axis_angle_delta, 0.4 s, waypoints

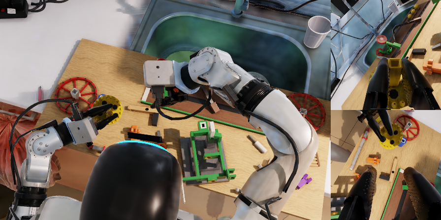R 296 37 197, -2 66 -75, 94 26 20, 38. L 279 141 118, 69 -71 -15, -62 -47 -63, 16. Camera -90 -50 860, 47 8 -88, 16 -99 0

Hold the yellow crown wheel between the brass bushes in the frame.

right position: 0.2 -0.1 0.2; rotation: 0.41 -0.31 -0.86 0.9; gripper: 3.9
left position: -0.8 -3.4 1.4; rotation: 0.57 -0.77 -0.29 35.2; gripper: 0.0
